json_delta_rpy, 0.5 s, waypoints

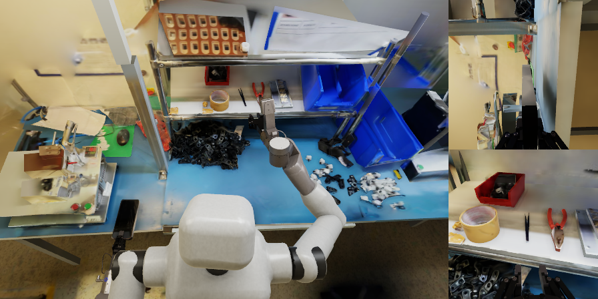R 575 -157 317, 91 21 -34, 23 -97 0, 24. L 184 391 41, 100 -4 0, 0 0 -100, 17. Camera -140 -3 1133, 56 -2 -83, -2 -100 1

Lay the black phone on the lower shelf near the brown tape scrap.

{"right": {"position": {"x": 0.3, "y": -0.3, "z": -0.1}, "rotation": {"roll": 0.0, "pitch": -0.1, "yaw": 0.1}, "grip": 0.36}, "left": {"position": {"x": 97.0, "y": -141.4, "z": 86.4}, "rotation": {"roll": -0.4, "pitch": -10.1, "yaw": -5.1}, "grip": 0.00}}
